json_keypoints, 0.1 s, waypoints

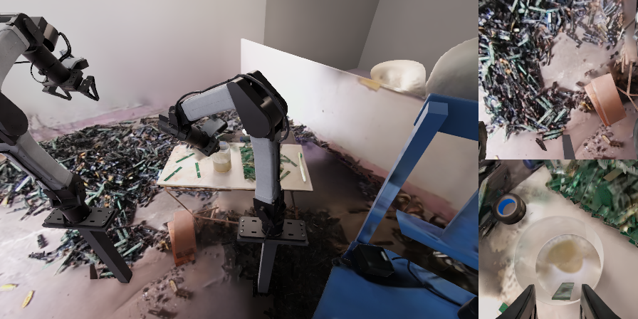R 253 -96 135, 64 -31 -71, -59 -79 -19, 31. L 273 351 305, 45 -1 -89, -1 -100 1, 98. Camera -396 -239 599, 78 6 -63, 8 -100 0
{"right": {"points": [176.4, -59.3, 219.9, 267.9, -76.4, 140.0, 238.0, -116.3, 130.5]}, "left": {"points": [218.9, 352.8, 412.4, 272.2, 292.2, 305.7, 273.4, 410.4, 304.7]}}

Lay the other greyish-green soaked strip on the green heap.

{"right": {"points": [179.0, -58.4, 211.2, 268.9, -78.7, 130.3, 238.5, -118.8, 122.6]}, "left": {"points": [218.9, 352.8, 412.4, 272.3, 292.2, 305.8, 273.5, 410.4, 304.8]}}
